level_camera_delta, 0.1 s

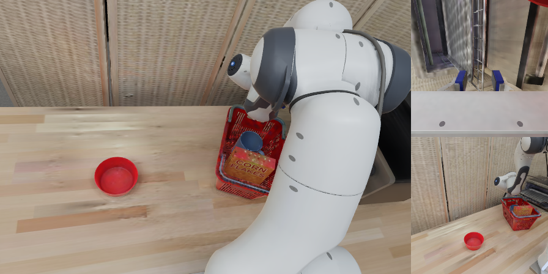R 468 672 663, 86 50 13, -49 87 -8, 39. Camera 806, 20 81 55, 97 -24 0

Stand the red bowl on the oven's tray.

R489495502501500501501
